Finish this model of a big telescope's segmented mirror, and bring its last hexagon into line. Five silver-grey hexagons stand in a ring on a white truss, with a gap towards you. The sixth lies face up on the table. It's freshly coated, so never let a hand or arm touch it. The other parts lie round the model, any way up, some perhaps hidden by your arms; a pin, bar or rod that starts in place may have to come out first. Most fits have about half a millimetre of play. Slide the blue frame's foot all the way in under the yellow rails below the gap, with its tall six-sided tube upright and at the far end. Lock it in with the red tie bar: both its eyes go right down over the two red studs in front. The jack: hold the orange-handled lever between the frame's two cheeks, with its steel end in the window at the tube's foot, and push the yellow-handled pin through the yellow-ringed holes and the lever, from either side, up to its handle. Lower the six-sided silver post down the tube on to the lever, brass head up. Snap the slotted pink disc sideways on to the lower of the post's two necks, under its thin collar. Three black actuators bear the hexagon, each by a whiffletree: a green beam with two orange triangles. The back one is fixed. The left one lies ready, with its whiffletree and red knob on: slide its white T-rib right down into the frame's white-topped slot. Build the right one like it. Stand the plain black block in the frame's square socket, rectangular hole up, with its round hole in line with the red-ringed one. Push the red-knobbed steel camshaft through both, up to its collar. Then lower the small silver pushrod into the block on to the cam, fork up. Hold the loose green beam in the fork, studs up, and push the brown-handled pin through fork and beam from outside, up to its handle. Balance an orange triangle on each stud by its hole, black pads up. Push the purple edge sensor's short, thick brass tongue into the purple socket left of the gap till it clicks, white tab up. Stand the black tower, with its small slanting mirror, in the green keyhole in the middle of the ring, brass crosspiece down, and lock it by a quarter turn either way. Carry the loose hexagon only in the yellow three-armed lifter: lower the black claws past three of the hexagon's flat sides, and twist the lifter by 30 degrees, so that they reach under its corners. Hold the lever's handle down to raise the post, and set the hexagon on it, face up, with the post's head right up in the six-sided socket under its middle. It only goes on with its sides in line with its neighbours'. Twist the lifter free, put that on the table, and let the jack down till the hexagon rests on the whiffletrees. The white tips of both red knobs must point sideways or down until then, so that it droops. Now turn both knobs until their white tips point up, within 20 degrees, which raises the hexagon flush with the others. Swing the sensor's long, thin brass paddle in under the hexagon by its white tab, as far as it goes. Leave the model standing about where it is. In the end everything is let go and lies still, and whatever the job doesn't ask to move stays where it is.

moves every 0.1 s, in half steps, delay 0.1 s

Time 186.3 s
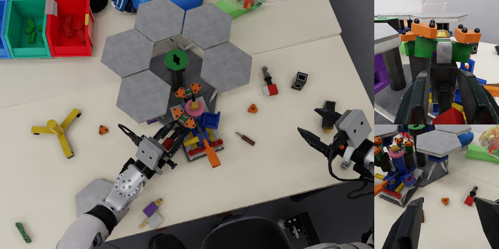C572 R563684312432538563569504573051e597687246 L501704312562498578578499438026e450683243

L500500502498498501490
L500498502495498503490
L500502502495498503490
L498506500
L498512501
L498518501
L498520501
